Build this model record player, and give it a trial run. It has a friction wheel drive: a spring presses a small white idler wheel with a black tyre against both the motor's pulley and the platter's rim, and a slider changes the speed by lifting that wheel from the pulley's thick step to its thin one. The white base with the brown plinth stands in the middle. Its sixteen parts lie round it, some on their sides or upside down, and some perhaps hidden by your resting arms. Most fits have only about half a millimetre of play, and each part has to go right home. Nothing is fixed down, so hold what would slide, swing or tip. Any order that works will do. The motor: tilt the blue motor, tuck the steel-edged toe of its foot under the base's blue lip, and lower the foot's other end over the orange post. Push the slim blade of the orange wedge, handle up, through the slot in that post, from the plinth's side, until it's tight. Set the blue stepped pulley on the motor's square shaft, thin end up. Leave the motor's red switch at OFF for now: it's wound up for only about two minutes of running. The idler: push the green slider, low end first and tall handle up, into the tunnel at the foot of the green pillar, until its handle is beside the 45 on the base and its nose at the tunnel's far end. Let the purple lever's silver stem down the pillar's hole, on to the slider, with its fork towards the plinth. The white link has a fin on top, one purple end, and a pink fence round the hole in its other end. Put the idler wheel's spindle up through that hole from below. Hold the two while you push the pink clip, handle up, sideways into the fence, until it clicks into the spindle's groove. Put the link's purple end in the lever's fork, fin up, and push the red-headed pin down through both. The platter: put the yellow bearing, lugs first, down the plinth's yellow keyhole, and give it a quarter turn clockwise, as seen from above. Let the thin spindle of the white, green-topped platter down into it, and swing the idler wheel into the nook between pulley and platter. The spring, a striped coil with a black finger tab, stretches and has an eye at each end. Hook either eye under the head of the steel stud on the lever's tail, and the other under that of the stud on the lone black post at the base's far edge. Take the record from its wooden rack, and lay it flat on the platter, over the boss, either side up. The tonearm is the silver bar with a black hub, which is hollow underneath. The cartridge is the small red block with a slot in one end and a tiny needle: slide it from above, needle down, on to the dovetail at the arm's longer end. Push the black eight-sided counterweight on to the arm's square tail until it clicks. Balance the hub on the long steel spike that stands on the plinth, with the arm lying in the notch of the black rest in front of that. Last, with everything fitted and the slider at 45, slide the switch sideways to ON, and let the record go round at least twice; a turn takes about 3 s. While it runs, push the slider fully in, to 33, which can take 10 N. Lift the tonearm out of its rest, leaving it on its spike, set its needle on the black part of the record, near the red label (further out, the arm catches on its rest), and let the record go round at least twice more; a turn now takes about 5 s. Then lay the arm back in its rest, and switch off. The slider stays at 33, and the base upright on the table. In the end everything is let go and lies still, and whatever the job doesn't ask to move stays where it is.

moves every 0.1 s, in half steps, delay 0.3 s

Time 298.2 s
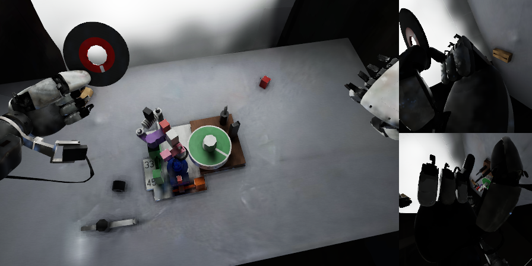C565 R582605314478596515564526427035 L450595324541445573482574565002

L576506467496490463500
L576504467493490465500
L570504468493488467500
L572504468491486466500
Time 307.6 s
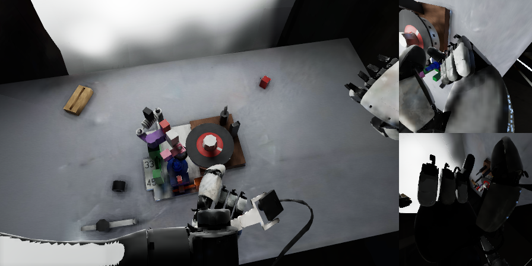C565 R582605314478596515564526427036 L512630290461524589509597478004

L460494500496472471506
L462494500496472471507
L462494498496472473506
L462494500496472473507
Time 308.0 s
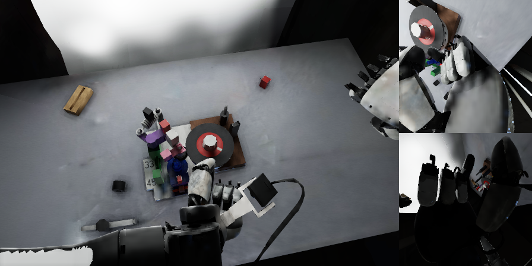C565 R582605314478596515564526427036 L507624291451532581530594481006

L462494500496470473506
L462494500494470471507
L462494500496472471506
L461492502496472471507
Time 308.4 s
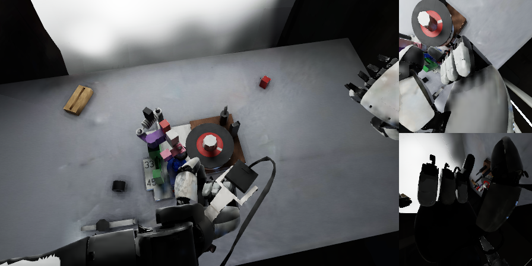C565 R582605314478596515564526427036 L500623290443545569551585486009

L459494502496472473506
L459492502494470473507
L460492500494470473506
L462492500496470473507
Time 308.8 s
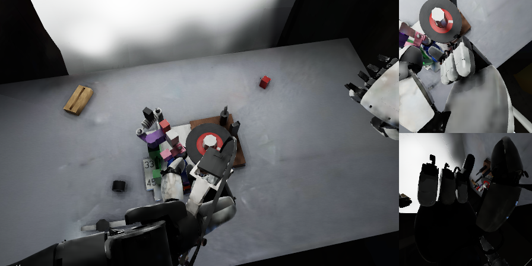C565 R582605314478596515564526427036 L494622290442559556568573495013

L461492502496472471506
L461492502496472471507
L457492502496470473506
R473508492498490500500 L463492502497476477507
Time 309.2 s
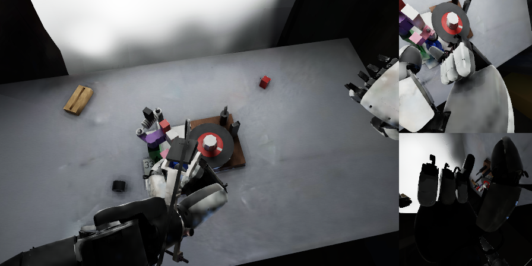C565 R582605314478596515564526427036 L488621289445573541581558506016

R446516482498480498500 L469494501497482481506
R427520477500474498500 L471494502497482481505
R444516481498482500500 L478496501498486488505
R444516481498482500500 L477494503500486488506
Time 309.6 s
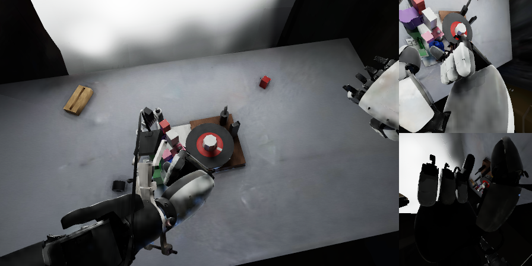C565 R580606313479597514567525430036 L482620289453583529588543519019

R438518480498478498500 L476496500498484484506
R429520477498476498500 L474494500497482481505
R421520476498474498500 L469496501497480481506
R419520475498472498500 L467494503497480481506
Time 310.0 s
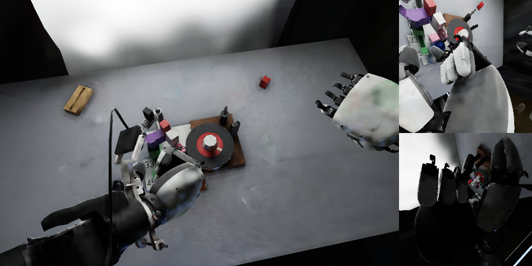C565 R569609309479597510576523439036 L478620289460589522590534527021

R422518478500472498500 L467494503499482482505
R422518478500474498500 L465494503499480482506
R423520476499474496500 L465494503499482482506
R421520476499472496500 L467494503497482481506
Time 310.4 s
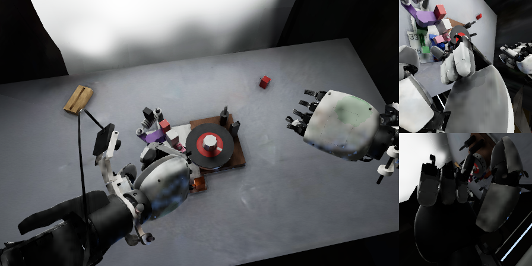C565 R556613304480598505586520453036 L474619288470594515590523537023

R420518478501472496500 L465494503497480481507
R420520478500472498500 L461494504497480481506
R422518478500474498500 L463494504499482482505
R422520478500474498500 L461494502499482482507
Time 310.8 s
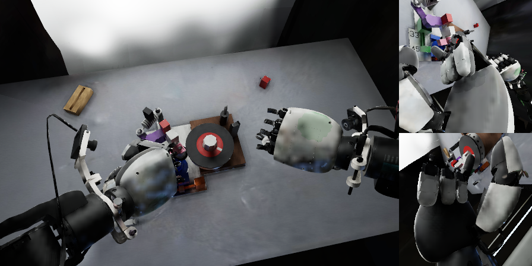C565 R543617300483598500593517468036 L470619288482598509587511547025

R422518478501472496500 L461494502499480482506
R422520478499472496500 L461494502499480482506
R420518480500472498500 L459494502499480482507
R418518477500472498500 L459494502497482481506
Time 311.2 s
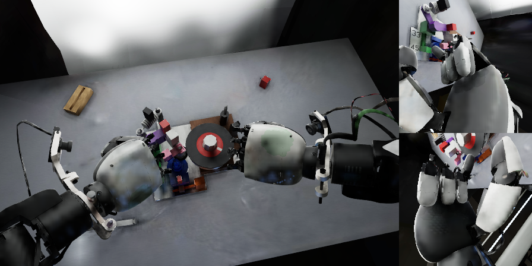C565 R529621295485599496598514484036 L465618287496600505582501557028

R419518475500472498500 L457494502497482481505
R417518473500470498500 L455492505499482482507
R417518473498470498500 L453492503499482480507
R419518473500472498500 L453492503499484482506
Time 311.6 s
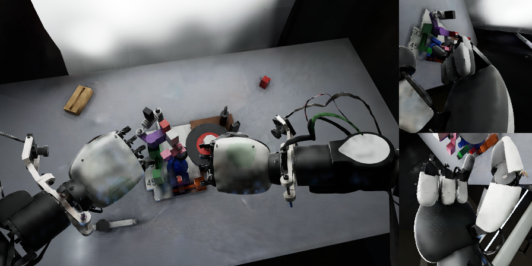C565 R518624292489599493599511497036 L461618287509600501575492565030

R419518475500472498500 L449492500497484481505
R417518471498470498500 L447492502497484481500
R417518471499470496500 L447492502499484482500
R417518471499472496500 L445492502497486481500
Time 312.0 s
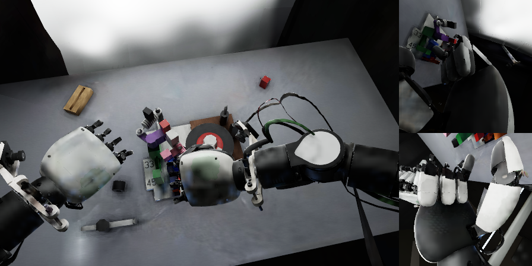C565 R503629287493599491598509517036 L454617286526597500565482574033

R415518471500472498500 L443492499495488481500
R417518471498472498500 L437490503497488481500
R420520470498470498500 L433490502495490481500
R418520469498470498500 L429492499493492481500
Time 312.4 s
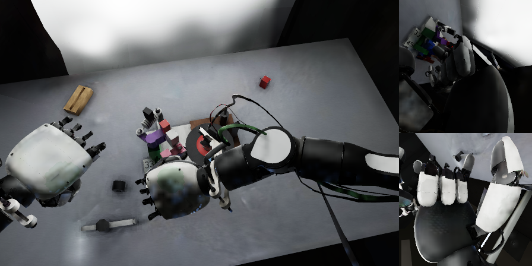C565 R489632282498599489594506534036 L447616286542591499554476581034

R418520469499472496500 L427492501495492483500
R418518469499472496500 L423492500492496485500
R416518467498472498500 L421492500488502484500
R420518468498472498500 L417492501488504486500
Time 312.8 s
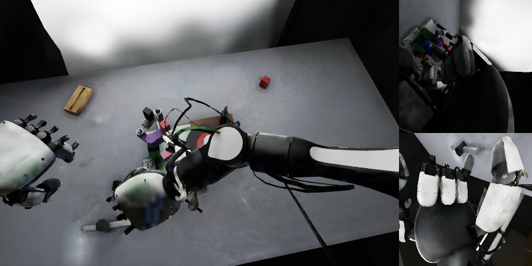C565 R477636279501599488588505548036 L439614285555583497546473585034

R420518468497472495500 L443498503495504495500
R424516470497474495500 L471502504
R431514473498478498500 L494502501
R447510476500482498500
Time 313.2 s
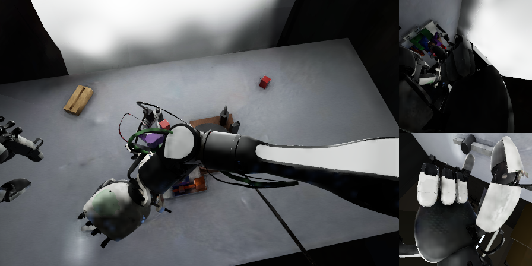C565 R462640274507599488577503564036 L424612285567574491540474588034

R459508480500486498500
R466506483498488500500
R472506488498490500500
R477506490500492498500
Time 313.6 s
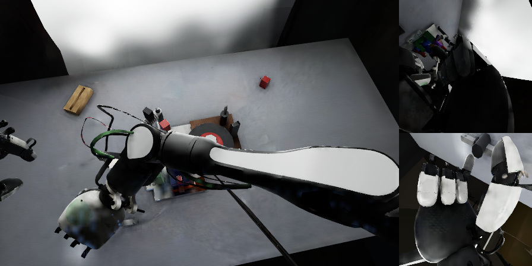C565 R452643270510599488568502573036 L422612285567574490542474587034

R479504491500494498500
R479502491500494500500
R481502493500494500500
R483502493498494500500
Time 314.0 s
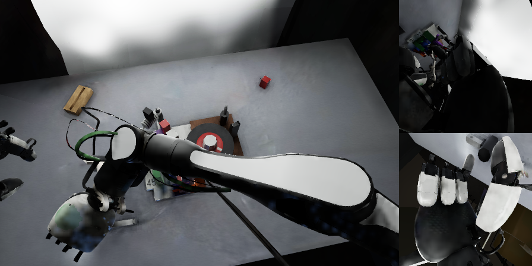C565 R448644269512599488564501576036 L422612285567574490542474587034

R485502492
R491500495
R497500495
hold
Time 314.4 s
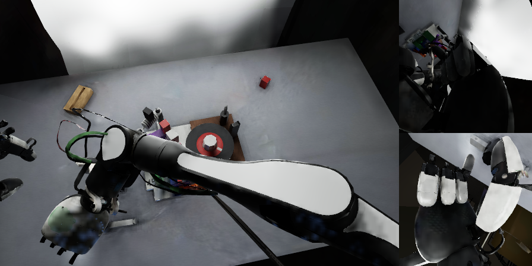C565 R445645268513599489562501579036 L422612285567574490542474587034

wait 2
R511508492500498500500
R523516483
R527520480498498498500
R522516491
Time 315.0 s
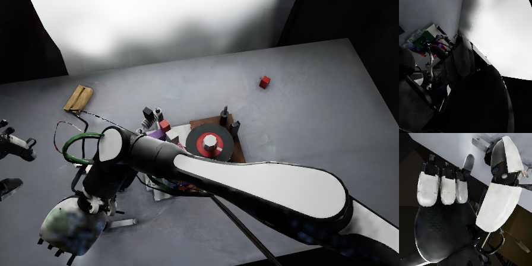C565 R444645267513599489561501579036 L422612285567574490542474587034

R512520500
R504520503
R500522502
R502522500
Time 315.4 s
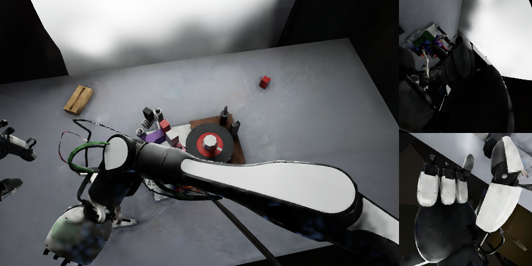C565 R446647263513598488559503581036 L422612285567574490542474587034

R501520496
R501518496
R501518496
R500514498
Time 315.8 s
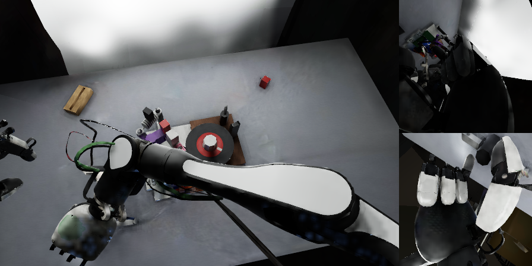C565 R447650265513598488560502580036 L422612285567574490542474587034

R500508498
R500504498
R500502498498500500463
R500502498498500500463
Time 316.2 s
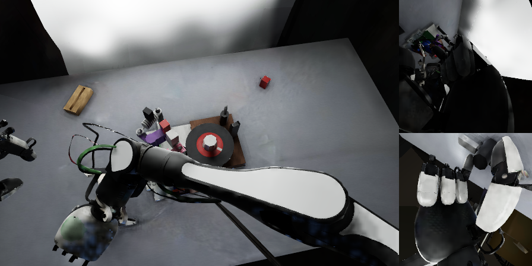C565 R447652265513599489560501580036 L422612285567574490542474587034

R500502498500500500478
R500502498500500500478
R502502500500500500478
hold
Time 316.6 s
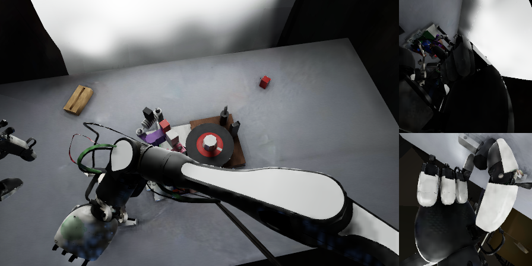C565 R447653265513598488560502580027 L422612285567574490542474587034

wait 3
R500474500
R500446500
R505410507502512502490
R507382521503526505490
R526380544505532507490
R543390561505534505490
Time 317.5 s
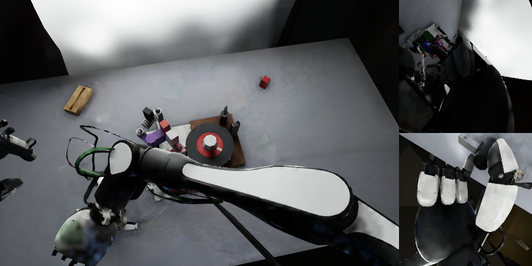C565 R448649262516598486561501579027 L422612285567574490542474587034

R554418569504532503490
R554438569506528503490
R555452565504528503490
R534468542504518503490
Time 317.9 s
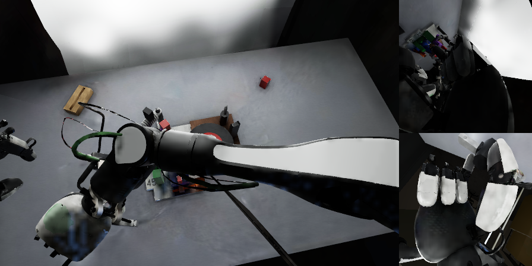C565 R453630267512598483575502566027 L422612285567574490542474587034

R534472542502516502490
R543472549502520502490
R550468554502524502490
R535476546502518502490
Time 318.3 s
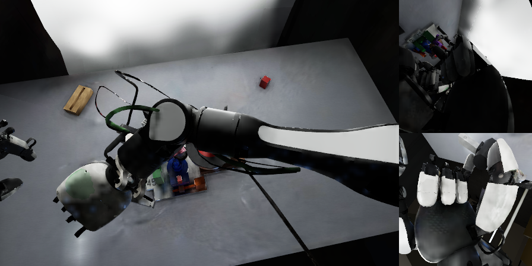C565 R462624277510598483584501554027 L422612285567574490542474587034

R537478548504518503490
R547480552502522500490
R554476555502524502490
R536482544502518502490
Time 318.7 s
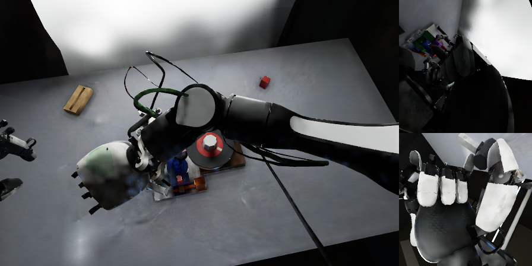C565 R470620284508598482590501543027 L422612285567574490542474587034

R539484546502520502490
R547486552502522500490
R554484557502524502490
R538486544504518503490
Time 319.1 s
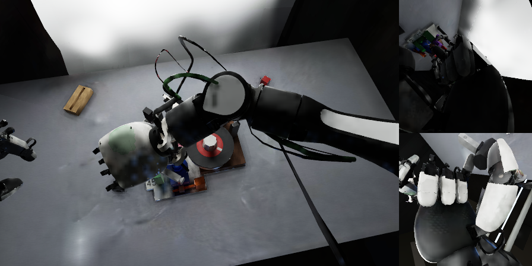C565 R478618292506598481595501532027 L422612285567574490542474587034

R539488546502518502490
R547488552502522500490
R554488557500526500490
R538488544502518502490
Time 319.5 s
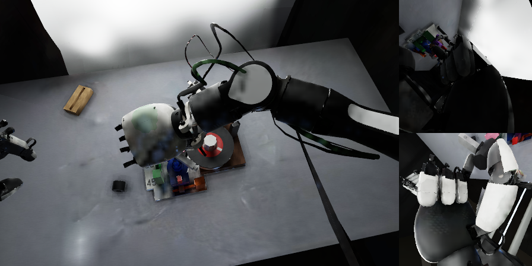C565 R485618299504598481598500521027 L422612285567574490542474587034

R543492549504518503490
R549494552502522500490
R558496557500526500490
R540496541502518502490
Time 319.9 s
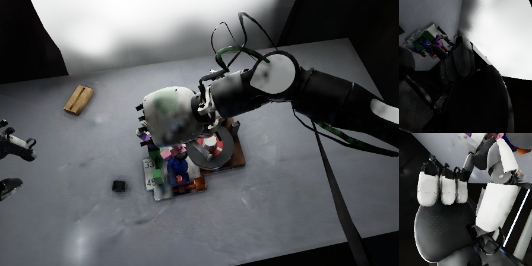C565 R493617306502598481600500509027 L422612285567574490542474587034

R542498545502518500490
R549502550500522500490
R551502552500524500490
R539500538502518500490
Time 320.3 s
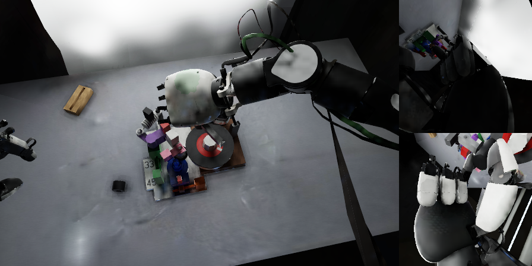C565 R502617316499598482600500495027 L422612285567574490542474587034

R533504533502516500490
R528508529502514502490
R524510526500512502490
R521508521500510502490
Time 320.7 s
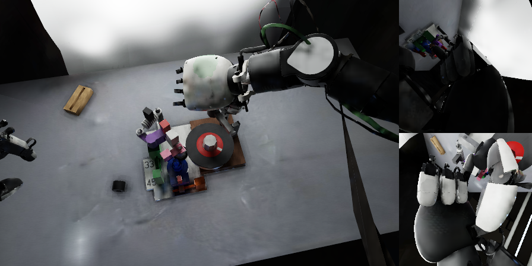C565 R509617323497598482599500483027 L422612285567574490542474587034

R517506521500510500490
R516504517500508500490
R512502516502506500490
R510502514502506500490
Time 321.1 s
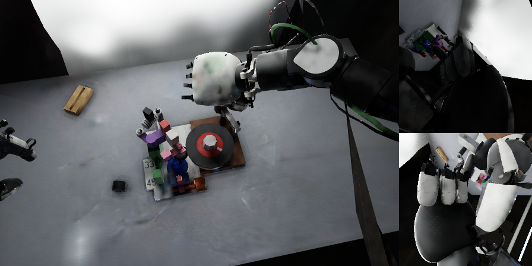C565 R513620327496598482597500477027 L422612285567574490542474587034

R510502514500508502490
R510500514500508502490
R508498511
R503496507
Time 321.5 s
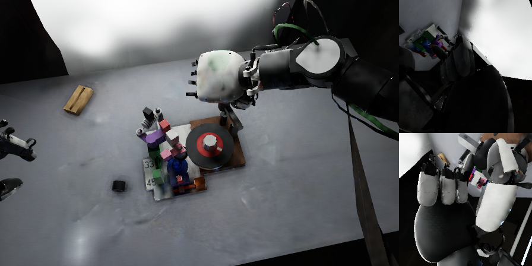C565 R515621329496598483596500474027 L422612285567574490542474587034

R501496504
R499496504
R500496502
R500496502
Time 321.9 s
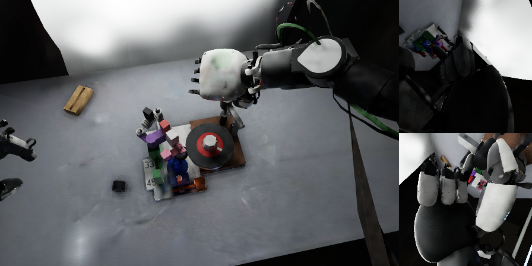C565 R517622330495598483596500472027 L422612285567574490542474587034

R500496502
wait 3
R499504504500494502490
R499510506497488504490
R499512504495492503490
R500510500
R496504497
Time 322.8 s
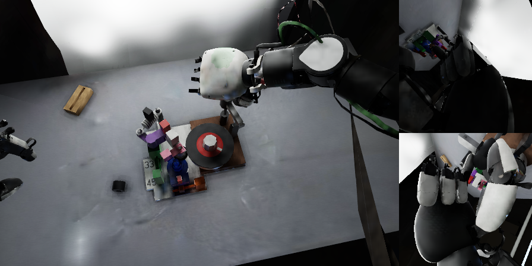C565 R517621331494598483596502473027 L422612285567574490542474587034

R494500497
R494500497
R496502497
R498500498
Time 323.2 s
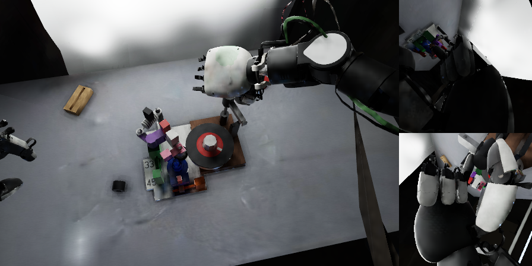C565 R518623332493598482597502474027 L422612285567574490542474587034

hold
hold
hold
R502502498
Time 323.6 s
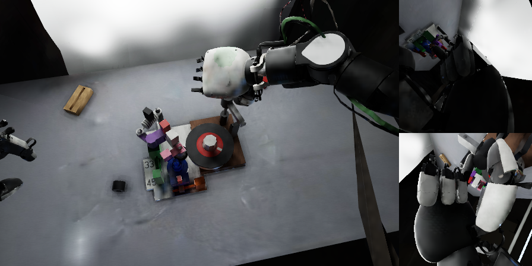C565 R517623332493598482597502475027 L422612285567574490542474587034

R503504496
R502502498
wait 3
R502502500
R504504503
R502506502
R498508500
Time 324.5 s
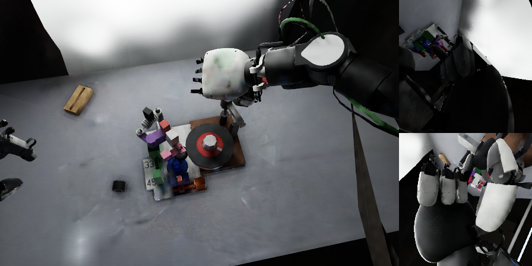C565 R517623331493598482597502476027 L422612285567574490542474587034

R498512500
R500514500
R502512500
R500514500
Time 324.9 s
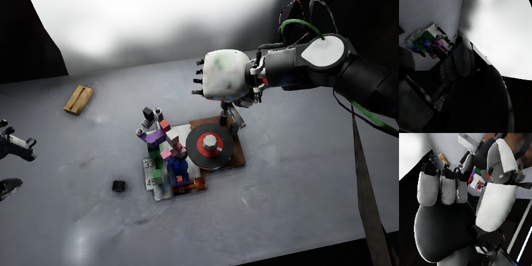C565 R517624331493598481597502476027 L422612285567574490542474587034

R500514502
R500514502
R500514502
R500514500
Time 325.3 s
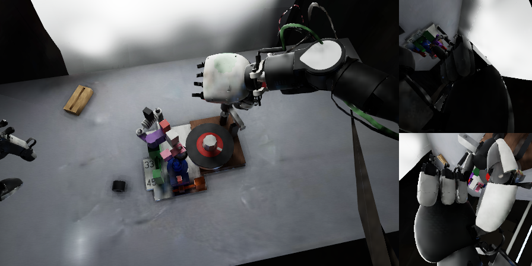C565 R517626331493598482597502476026 L422612285567574490542474587034

R500512500
R500512500
R502512502
R502512502
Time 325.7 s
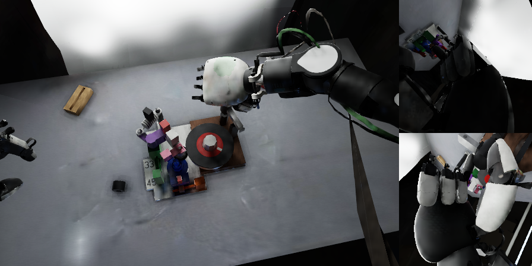C565 R517628331493598481597502476026 L422612285567574490542474587034

R500510502
R500508502
R502510502
R500500500
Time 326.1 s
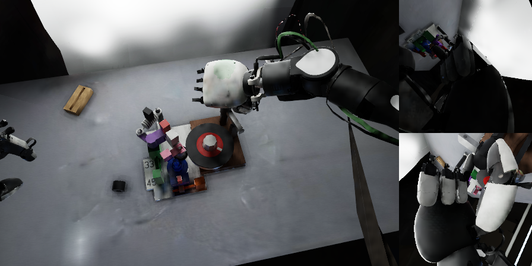C565 R517630331493598481597502476026 L422612285567574490542474587034

R500500500500500500490
hold
hold
R502502502
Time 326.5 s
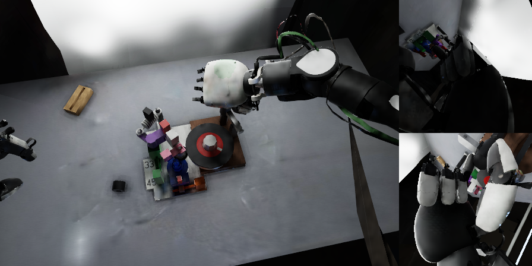C565 R517631331492598480597503475026 L422612285567574490542474587034

R501502504501500496490
R501502504501500496516
R499502504502498498516
R499502504502500500511
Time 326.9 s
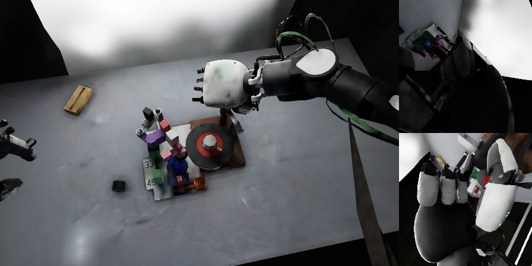C565 R517631331492598480597503475026 L422612285567574490542474587034

R500502502500500500507
R502500500500500500506
R500500500500500500505
R500500500500500500505
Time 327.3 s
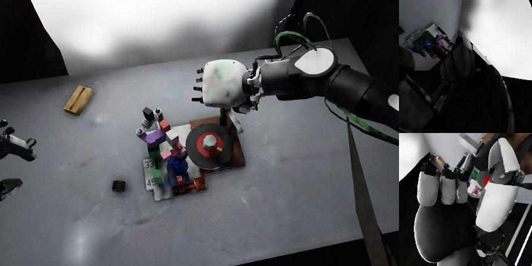C565 R517631332493598481597502476030 L422612285567574490542474587034

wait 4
R502482500
R504464499
R509454505500506502500
R512446514499514506500
